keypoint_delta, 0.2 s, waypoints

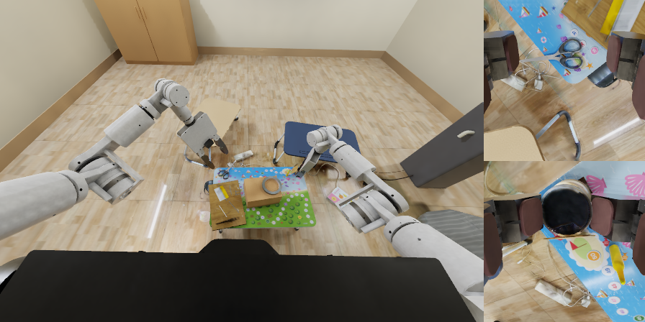R 410 929 606, 0 98 18, -57 15 -81, 41. L -119 737 557, 33 94 4, -65 26 -72, 101. Base. Camera 965, 1 80 59, 100 -2 0

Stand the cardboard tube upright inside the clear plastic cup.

R500498499497500496502499503 L500500500503499503497501497 B500500500
